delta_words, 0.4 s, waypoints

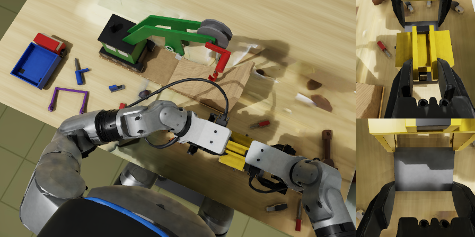R 208 671 36, -27 94 21, 41 -9 91, 68. L 107 621 72, 79 55 -27, -38 9 -92, 28. Camera 712, 0 98 21, 100 0 0

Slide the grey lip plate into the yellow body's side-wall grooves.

R left 14 up 1 away 5 tipaway 0 close 11 L right 1 up 2 near 2 tipnear 1 close 11
